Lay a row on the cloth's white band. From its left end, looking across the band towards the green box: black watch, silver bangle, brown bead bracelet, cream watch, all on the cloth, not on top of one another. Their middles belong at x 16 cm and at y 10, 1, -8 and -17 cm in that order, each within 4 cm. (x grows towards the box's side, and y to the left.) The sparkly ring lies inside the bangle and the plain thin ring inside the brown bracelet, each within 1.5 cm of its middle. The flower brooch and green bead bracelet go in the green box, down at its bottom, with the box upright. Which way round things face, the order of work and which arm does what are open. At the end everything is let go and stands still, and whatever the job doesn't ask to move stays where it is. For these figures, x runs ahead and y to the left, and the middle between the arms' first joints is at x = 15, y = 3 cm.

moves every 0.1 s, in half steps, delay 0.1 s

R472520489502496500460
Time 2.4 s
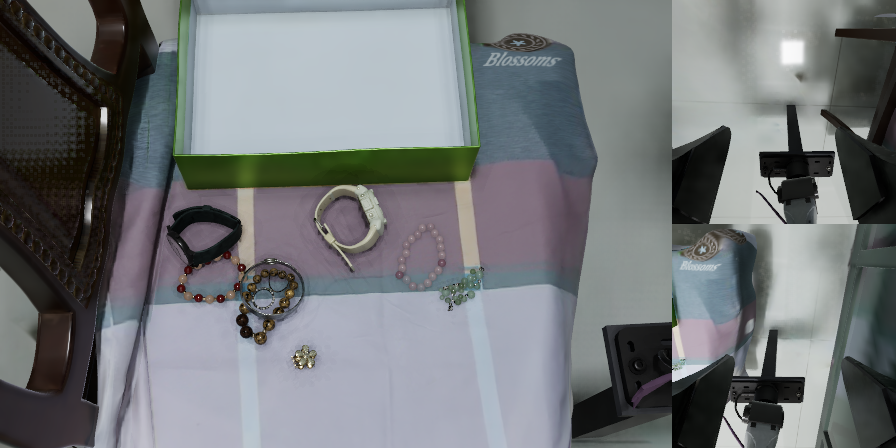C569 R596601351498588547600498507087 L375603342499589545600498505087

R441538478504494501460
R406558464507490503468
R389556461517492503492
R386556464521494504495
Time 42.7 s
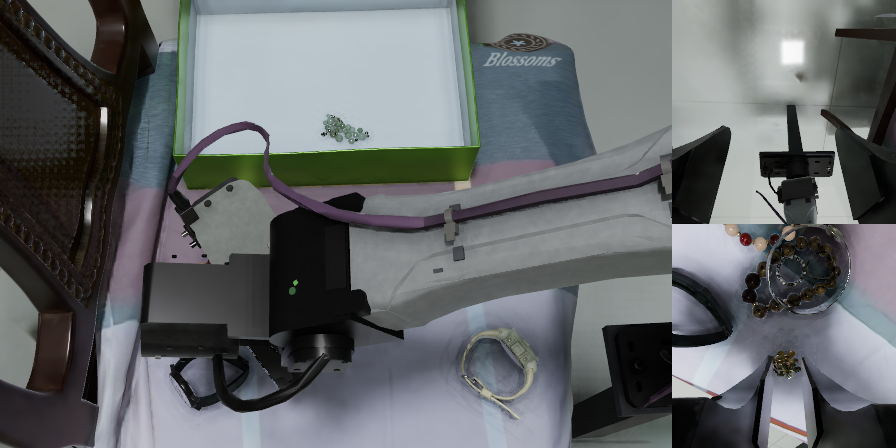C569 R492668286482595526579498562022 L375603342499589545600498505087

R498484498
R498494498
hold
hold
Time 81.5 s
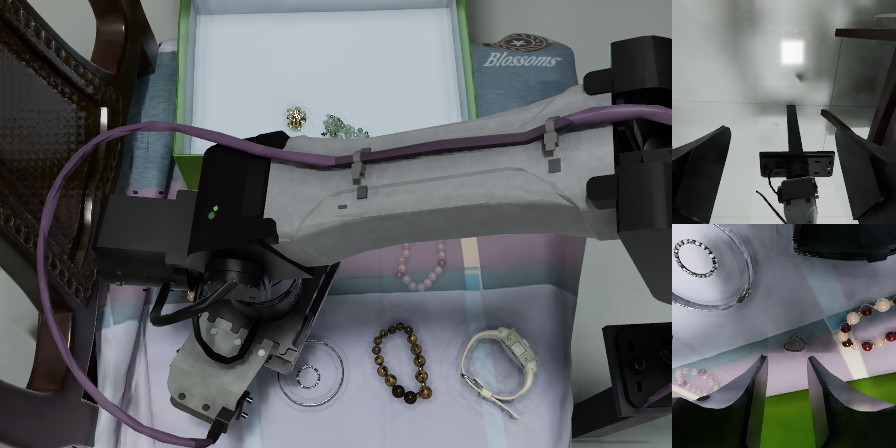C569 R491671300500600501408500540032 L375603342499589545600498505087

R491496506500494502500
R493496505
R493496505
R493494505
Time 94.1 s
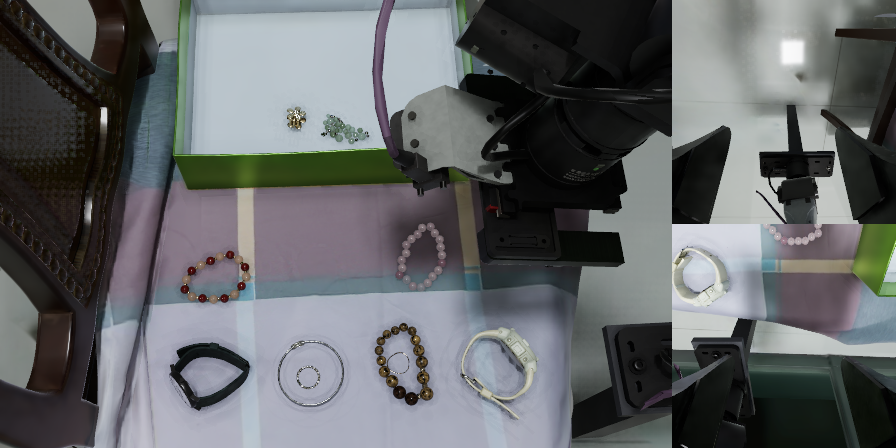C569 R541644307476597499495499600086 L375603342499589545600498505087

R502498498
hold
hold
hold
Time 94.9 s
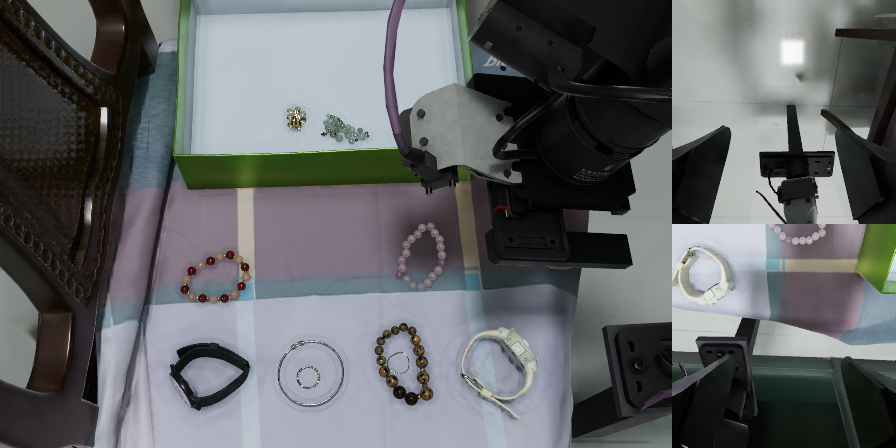C569 R541643306474597498495500600086 L375603342499589545600498505087

hold
hold
hold
hold
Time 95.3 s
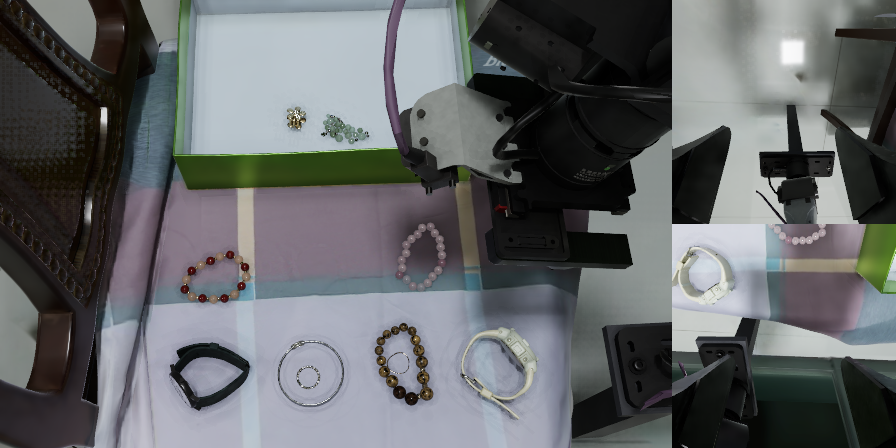C569 R541643306474597498495500600086 L375603342499589545600498505087

hold
hold
hold
hold
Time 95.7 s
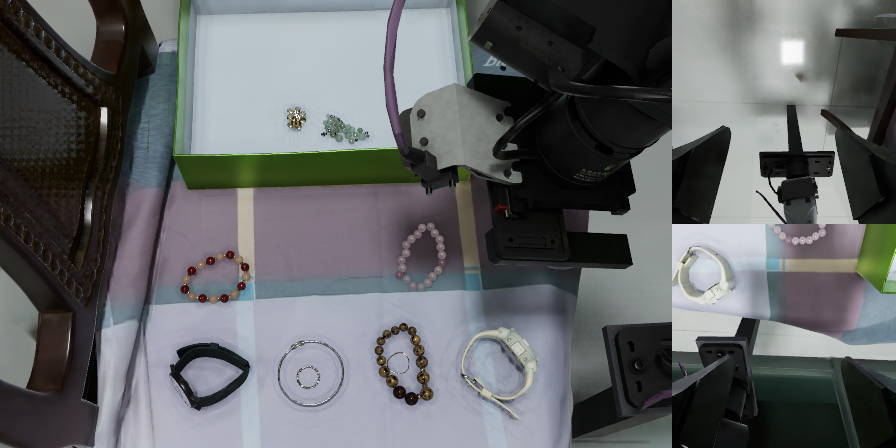C569 R541643306474597498495500600086 L375603342499589545600498505087

done
